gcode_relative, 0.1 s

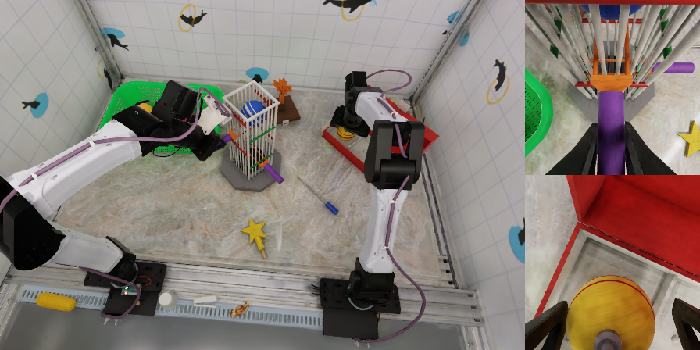R 530 -308 51, 37 -18 -91, -37 -93 3, 77. L 307 87 213, 46 -47 -76, -71 -70 0, 18. Camera -156 -47 829, 52 2 -85, 8 -100 2

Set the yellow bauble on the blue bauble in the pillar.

T1 G91 G1 X0.0 Y0.0 Z0.0 A0.0 B0.0 C0.0 S71.5
T2 G91 G1 X0.0 Y0.0 Z0.0 A0.0 B0.0 C0.0 S0.3
